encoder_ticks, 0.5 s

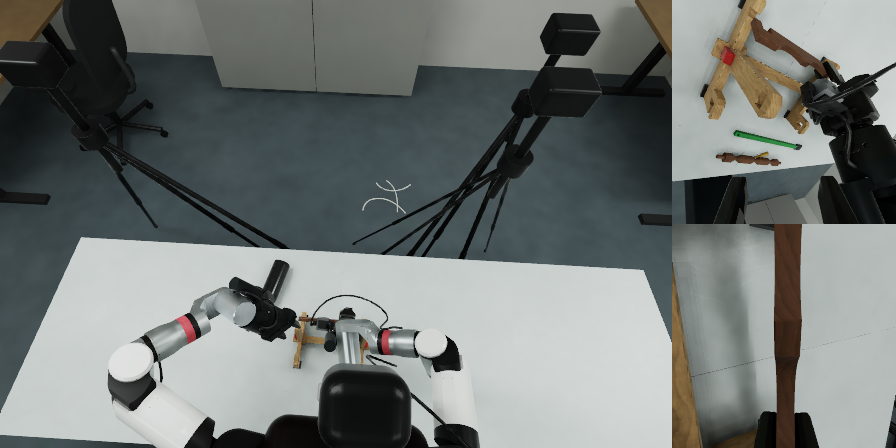R joints -91 -27 93 -82 -41 62 -76, 414 5 81, 45 20 -87, 89 -4 45, 10. L joints -93 90 -84 -110 122 48 31, 335 179 261, 18 -46 -87, 51 -71 48, 44. Camera 72 29 1395, 50 2 -87, 7 -100 1
1008,1740,3104,1115,1584,2757,1183,10,994,3076,1095,793,3438,2589,2405,44

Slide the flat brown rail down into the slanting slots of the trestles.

1008,1740,3104,1115,1584,2757,1183,0,1133,2977,1138,1048,3648,2663,2262,44
